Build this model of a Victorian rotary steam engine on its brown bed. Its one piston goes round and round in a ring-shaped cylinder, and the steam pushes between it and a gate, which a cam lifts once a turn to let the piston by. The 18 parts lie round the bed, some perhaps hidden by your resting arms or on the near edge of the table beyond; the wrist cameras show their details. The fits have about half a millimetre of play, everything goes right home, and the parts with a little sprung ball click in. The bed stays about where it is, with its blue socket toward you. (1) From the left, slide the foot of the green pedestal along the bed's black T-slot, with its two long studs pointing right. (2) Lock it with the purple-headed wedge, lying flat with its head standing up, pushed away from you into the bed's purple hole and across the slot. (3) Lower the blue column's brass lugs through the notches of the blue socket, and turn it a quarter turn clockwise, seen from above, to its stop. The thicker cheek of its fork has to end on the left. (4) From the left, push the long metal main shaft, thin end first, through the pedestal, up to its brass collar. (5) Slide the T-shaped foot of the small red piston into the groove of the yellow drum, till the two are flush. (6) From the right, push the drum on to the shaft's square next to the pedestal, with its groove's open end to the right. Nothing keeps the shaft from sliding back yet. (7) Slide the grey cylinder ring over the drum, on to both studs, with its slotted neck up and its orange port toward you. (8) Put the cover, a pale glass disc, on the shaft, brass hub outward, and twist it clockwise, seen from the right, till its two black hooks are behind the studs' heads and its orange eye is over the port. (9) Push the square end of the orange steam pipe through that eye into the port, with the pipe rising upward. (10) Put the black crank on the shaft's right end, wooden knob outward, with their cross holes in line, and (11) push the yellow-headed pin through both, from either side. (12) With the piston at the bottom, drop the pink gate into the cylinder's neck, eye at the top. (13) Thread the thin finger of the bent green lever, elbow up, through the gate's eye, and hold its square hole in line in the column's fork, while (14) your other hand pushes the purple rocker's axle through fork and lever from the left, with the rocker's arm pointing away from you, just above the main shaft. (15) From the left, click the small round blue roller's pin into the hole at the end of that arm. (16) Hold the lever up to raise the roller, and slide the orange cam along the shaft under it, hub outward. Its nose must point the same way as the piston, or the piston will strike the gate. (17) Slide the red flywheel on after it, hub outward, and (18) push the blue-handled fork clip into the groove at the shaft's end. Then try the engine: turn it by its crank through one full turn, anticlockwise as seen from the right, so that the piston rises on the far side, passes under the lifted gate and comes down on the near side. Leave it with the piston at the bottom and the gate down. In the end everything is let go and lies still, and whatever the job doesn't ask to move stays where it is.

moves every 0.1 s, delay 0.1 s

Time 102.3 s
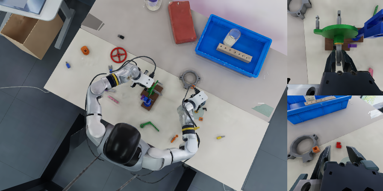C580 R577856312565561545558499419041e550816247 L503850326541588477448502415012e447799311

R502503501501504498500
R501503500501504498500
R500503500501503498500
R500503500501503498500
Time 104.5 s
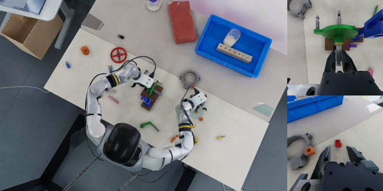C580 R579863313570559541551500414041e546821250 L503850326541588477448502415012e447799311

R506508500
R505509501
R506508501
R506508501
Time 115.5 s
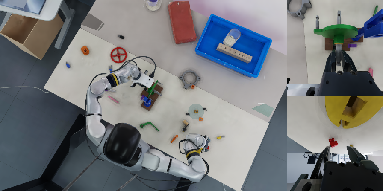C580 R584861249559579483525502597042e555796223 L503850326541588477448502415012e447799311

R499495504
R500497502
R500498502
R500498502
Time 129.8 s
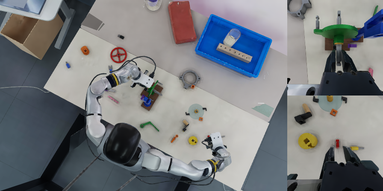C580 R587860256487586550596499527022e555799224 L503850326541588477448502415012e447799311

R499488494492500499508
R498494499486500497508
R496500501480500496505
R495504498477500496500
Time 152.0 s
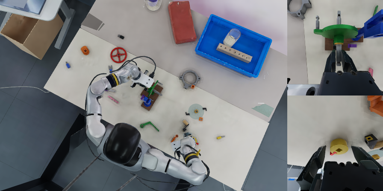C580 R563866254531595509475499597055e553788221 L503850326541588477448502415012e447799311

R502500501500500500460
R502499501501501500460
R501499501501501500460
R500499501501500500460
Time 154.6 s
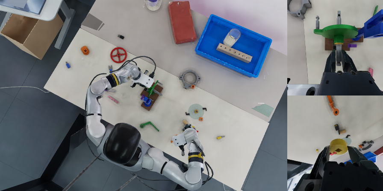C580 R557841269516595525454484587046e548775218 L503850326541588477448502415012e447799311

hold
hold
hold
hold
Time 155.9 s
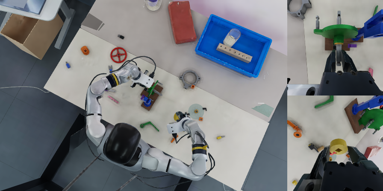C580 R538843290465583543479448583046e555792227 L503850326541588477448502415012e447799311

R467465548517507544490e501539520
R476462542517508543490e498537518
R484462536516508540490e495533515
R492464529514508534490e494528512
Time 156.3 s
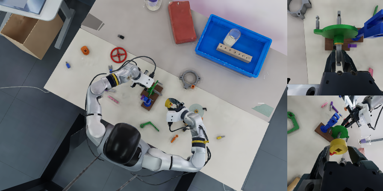C580 R528833305435548560518433572046e555805233 L503850326541588477448502415012e447799311

R497470522511506527490e494521510
R500478513508504517490e496513506
R501486506505502508490e498505502
R500491502503500503490
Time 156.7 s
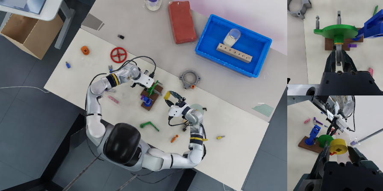C580 R528827311431526568538434565046e553812236 L503850326541588477448502415012e447799311

R498494500
R498494500
R497493500
R497494500
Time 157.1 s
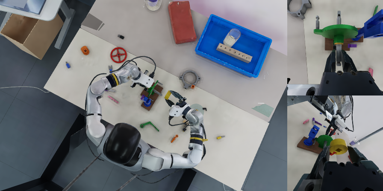C580 R528827311431525568539434564046e553812236 L503850326541588477448502415012e447799311

R497495500
R498496500
R499497500
hold
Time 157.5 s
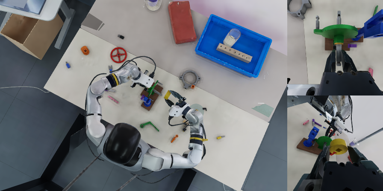C580 R527826311430524567539434564046e553812236 L503850326541588477448502415012e447799311

hold
hold
R500515501501501500490
R500530502502501500490
R502534501
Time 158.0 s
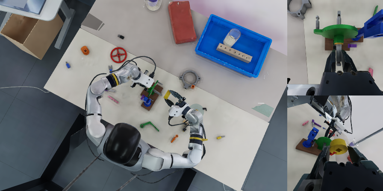C580 R527828311430521568540432562046e552814237 L503850326541588477448502415012e447799311

R502537499
R502534498
R500535498
R501528498
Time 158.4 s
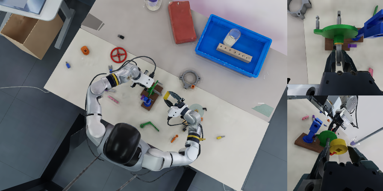C580 R527838312431521569540432561046e549820240 L503850326541588477448502415012e447799311

R498524499
R496519500
R494517501
R494515501
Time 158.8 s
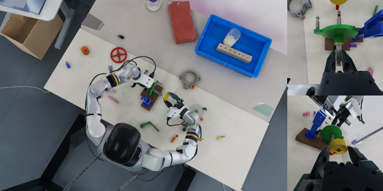C580 R527844312431521569540432561046e547823242 L503850326541588477448502415012e447799311

R494514501
R495513500
R495513500
R495513500
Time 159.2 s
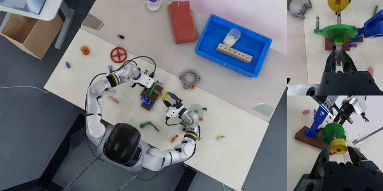C580 R526847313431521569540432561046e546824244 L503850326541588477448502415012e447799311

R495510500
R496508499
R496506498
R496505498
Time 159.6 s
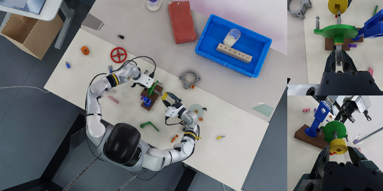C580 R526848313431522569540432561046e545825245 L503850326541588477448502415012e447799311

R496505498
R496505498
R497504499
R498502499
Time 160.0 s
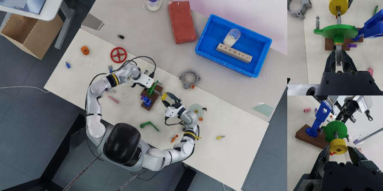C580 R525849313431523569539432562046e545825245 L503850326541588477448502415012e447799311

R499501500
R500501500
hold
hold
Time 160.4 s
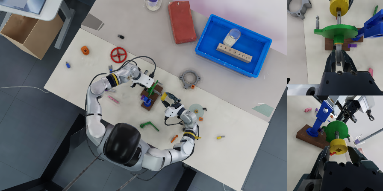C580 R525849313431523568539432562046e545825245 L503850326541588477448502415012e447799311

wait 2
R498500501499500502490 L499502501
R495501502498501503490 L498503501
R494500503498501503490 L498503501
R494499504 L498503501
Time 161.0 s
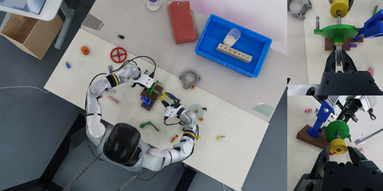C580 R524850313430523568540434563046e544825245 L503850326542588476447502415012e447799311

R494498505 L498503501
R494499505 L498503501
R495499503 L499502501
R497500501 L499502501
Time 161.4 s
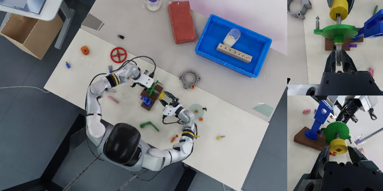C580 R522850314431523568541435564046e544826245 L503850326542588476447502415012e447799311

R499499501 L499502501
R499499500 L499502500
L499502500
L499502500
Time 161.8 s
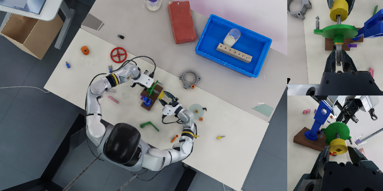C580 R521849315431522568541435563046e544826245 L503850326542588476447502415012e447799311

L499502500
hold
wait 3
R498500502
R496500503
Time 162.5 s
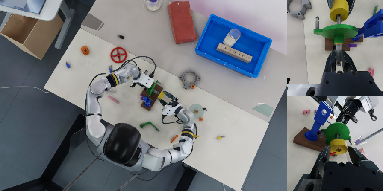C580 R521849315431522568541435563046e544826245 L503850326542588476447502415012e447799311

R494500504
R492499505
R491500505
R491499505
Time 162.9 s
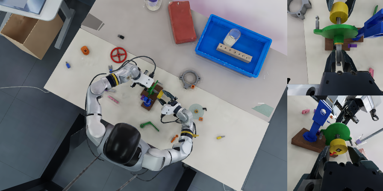C580 R519850316431523569542435563046e544826245 L503850326542588476447502415012e447799311

R492499505
R492499505
R492499506
R491499506
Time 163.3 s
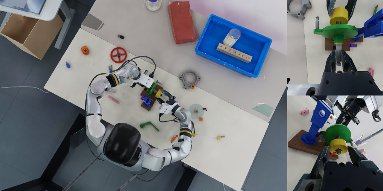C580 R517850317431522569542435563046e543826246 L503850326542588476447502415012e447799311

R492499506
R492499506
R492498506
R492499506
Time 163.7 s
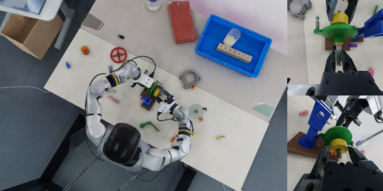C580 R515850318431523569541435563046e543827247 L503851326542588476448502415012e447799311

R491499506
R492499506
R494499504
R496499503
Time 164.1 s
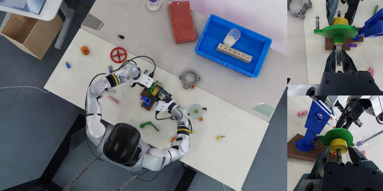C580 R513849320431522569542435563046e542827247 L503851326542588476448502415012e447799311

R496498503
R495497502501498500490
R495497502
R496497502
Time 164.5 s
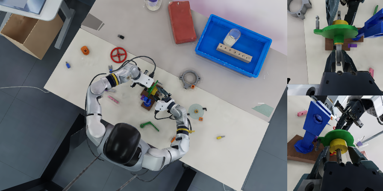C580 R512849320431523568541435563046e542827248 L503851326542588476447502415012e447799311

R497498501
R497498501
R497498501
R497498501
R497498501
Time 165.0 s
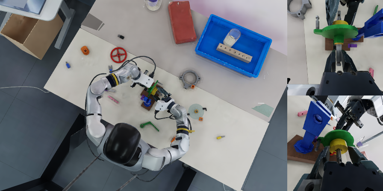C580 R512849320430523568541434564046e542827248 L503851326542588476448502415012e447799311

R497498501
R498498501
R499498501
R500499501
R500499501501500501514
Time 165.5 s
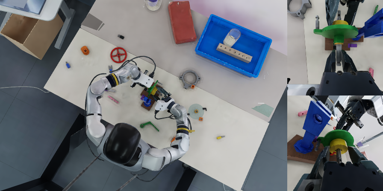C580 R512849320430523568540434564046e542827248 L503851326542588476448502415012e447799311

R500498501501500501512
R500499501500501501510
R502501499
R502501499
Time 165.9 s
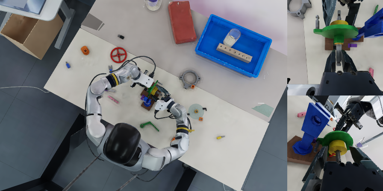C580 R511849321430522568540434563056e542827249 L503851326542588476448502415012e447799311

hold
R506496491500500499500
R510492484
R512487479500500498500
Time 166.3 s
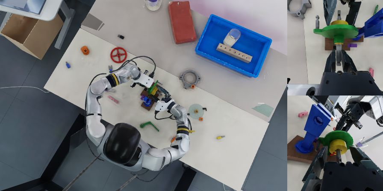C580 R513848318430523568540434563056e543826246 L503851326542588476448502415012e447799311

R511485479500500498500
R513491487500498491480
R514496496501496484480
R516503503500496479488
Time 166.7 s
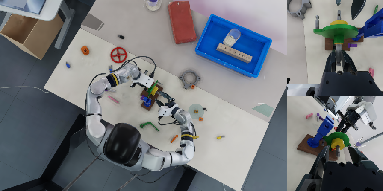C580 R517845313430528566533431564038e547823241 L503851326542588476448502415012e447799311

R518507504500496477500
R519509504500496477500
R520510504499496476500
R520511504499496476500
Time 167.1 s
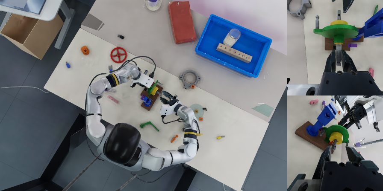C580 R522846315436544563510424564037e549819243 L503851326542588476448502415012e447799311

R520510504499496476500
R521511504499497476500
R522510504500497476500
R523510505500497476500
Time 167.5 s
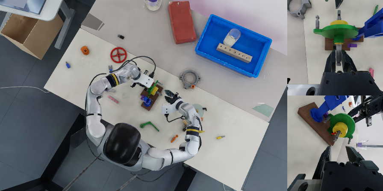C580 R527848316446560559485424563037e551815247 L503851326542588476448502415012e447799311

R523509505500496476500
R523508505499496476500
R523508504499497476500
R524508504500497475500
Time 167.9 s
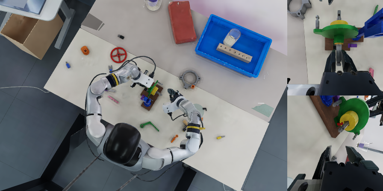C580 R533850318459572557462430561037e551812249 L503851326542588476448502415012e447799311

R524508505500497475500
R523506506501497475500
R522505506501497476500
R522505506501496476500
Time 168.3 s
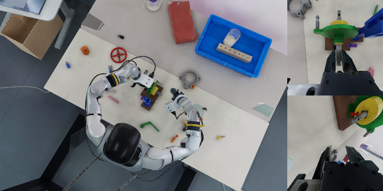C580 R539853319477580555441444558037e551810252 L503851326542588476448502415012e447799311

R523504507501496476500
R522504507501496476500
R522504507501496476500
R522503507502496476500
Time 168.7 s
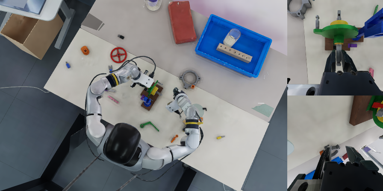C580 R544855321495584554425461553037e551809254 L503851326542588476448502415012e447799311

R523503507502496475500
R522502508502497477500
R519500508502497479500
R517499506502498483500
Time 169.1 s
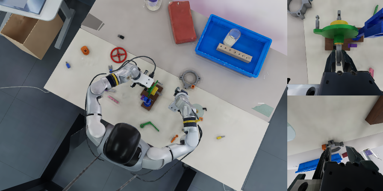C580 R550857323512582556415480548037e550809255 L503851326542588476448502415012e447799311

R514498504501499488500
R512497505501499489500
R513497505502499488500
R516498505502500486500
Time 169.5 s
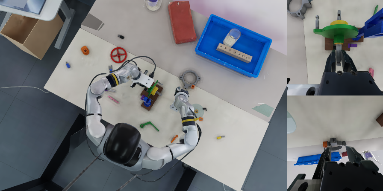C580 R552858324519580556411490545037e549809256 L503851326542588476448502415012e447799311

R516498505502499486500
R511498504501500490500
R510496503502500494500
R508495503502501497500
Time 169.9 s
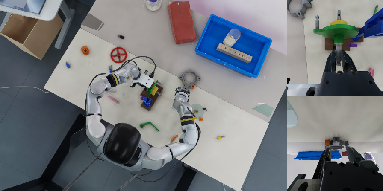C580 R553858325525578557410498543037e549809257 L503851326542588476448502415012e447799311

R508495503502501497500
R508495502501502497500
R508495502501502497500
R506496502
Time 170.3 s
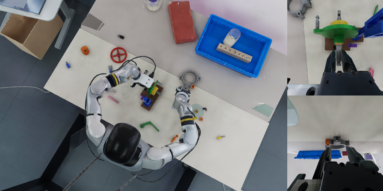C580 R554858325527577557410499543037e549809257 L503851326542588476448502415012e447799311

R504497502
R502498501
hold
hold
